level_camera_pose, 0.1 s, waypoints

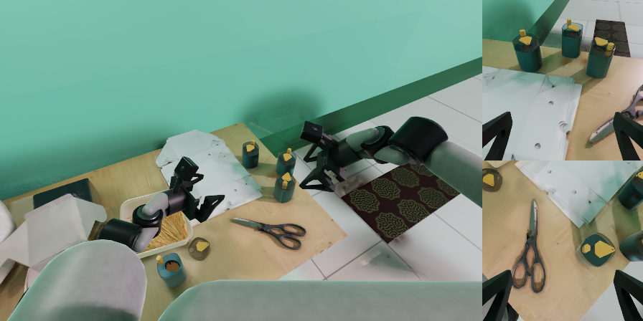R 165 450 396, -59 79 18, 29 -1 96, 89. L -81 506 388, 69 36 63, 67 0 -74, 90. Base. Camera 653, 0 72 69, 100 0 0
R541612349441579518529499596089 L480627347569536563567500426090 B500500500

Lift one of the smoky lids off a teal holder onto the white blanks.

R541612349442579520529498596089 L480627347569536563568500426089 B505502497
